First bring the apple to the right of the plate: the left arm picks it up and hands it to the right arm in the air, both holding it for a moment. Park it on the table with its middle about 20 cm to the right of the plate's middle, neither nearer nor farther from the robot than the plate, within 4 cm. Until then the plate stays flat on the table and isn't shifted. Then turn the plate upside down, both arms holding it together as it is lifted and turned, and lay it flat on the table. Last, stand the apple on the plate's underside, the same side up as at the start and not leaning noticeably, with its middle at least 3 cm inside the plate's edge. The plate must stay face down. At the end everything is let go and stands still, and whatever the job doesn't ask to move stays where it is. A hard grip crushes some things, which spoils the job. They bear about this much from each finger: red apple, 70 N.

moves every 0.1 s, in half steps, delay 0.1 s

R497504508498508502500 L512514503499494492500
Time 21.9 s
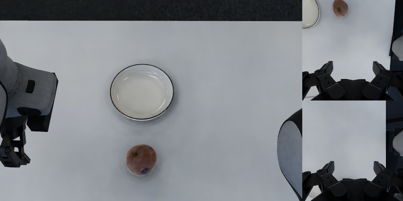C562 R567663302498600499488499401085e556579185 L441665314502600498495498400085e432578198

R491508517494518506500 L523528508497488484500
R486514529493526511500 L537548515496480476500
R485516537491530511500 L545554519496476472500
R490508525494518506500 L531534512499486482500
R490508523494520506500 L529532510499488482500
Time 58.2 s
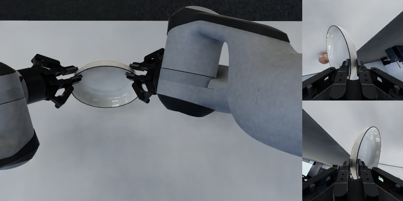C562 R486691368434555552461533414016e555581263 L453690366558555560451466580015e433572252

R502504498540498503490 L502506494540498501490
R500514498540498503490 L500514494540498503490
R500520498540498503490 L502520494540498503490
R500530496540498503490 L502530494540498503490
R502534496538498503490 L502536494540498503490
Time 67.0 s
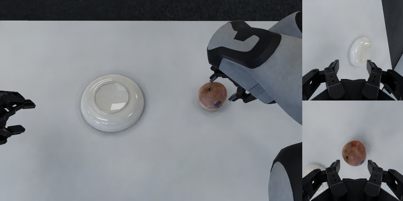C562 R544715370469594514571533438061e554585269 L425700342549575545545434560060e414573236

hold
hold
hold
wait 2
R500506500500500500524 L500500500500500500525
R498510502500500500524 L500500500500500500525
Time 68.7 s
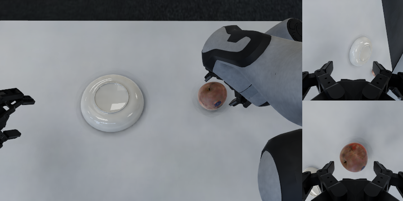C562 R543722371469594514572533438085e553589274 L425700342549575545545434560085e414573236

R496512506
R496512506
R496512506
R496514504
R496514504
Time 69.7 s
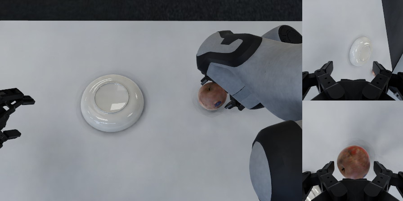C562 R541729373469594514572533438085e552593278 L425700342549575545545434560085e414573236

R496514506
R496514506
R496514506
R494514504
R496510504
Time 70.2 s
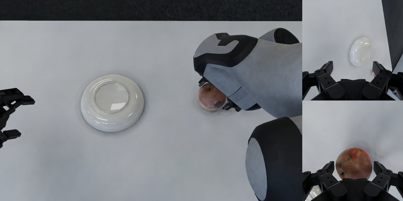C562 R540732374469594514572533438085e552595280 L425700342549575545545434560085e414573236

R500504504
hold
hold
hold
hold
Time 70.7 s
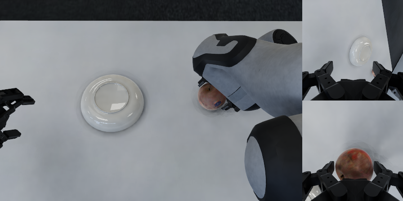C562 R540733374469594514571533438085e552596281 L425700342549575545545434560085e414573236

hold
hold
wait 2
R500500500500500500460
R500500500500500500460
R500500500500500500460
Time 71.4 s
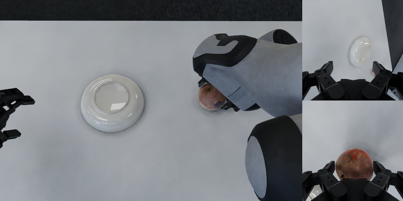C562 R540733374469594515571533438079e552596281 L425700342549575545545434560085e414573236

R500500498498500500460
R498474498500500500460
R496448498500500500460
R474416498
R454406495
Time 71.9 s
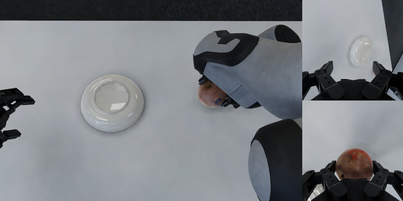C562 R539727374469594515571534439076e552593278 L425700342549575545545434560085e414573236

R433440495
R431474495
R436496497
R462494503
R458490503
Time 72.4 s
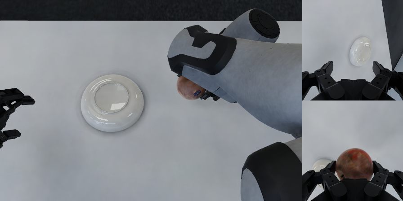C562 R523716373469594514572533439076e547588272 L425700342549575545545434560085e414573236

R448494502
R424494499
R446496502
R458496503
R454496503
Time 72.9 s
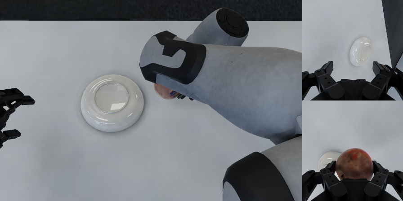C562 R509715373469594515572533439076e543589271 L425700342549575545545434560085e414573236

R426494501
R444496500
R458498503
R454496503
R424494501
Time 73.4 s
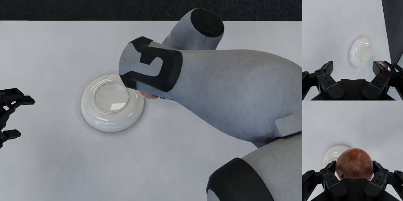C562 R496715373469594515571533438076e539591272 L425700342549575545545434560085e414573236

R444496500
R458496505
R456496505
R426492501
R442496498
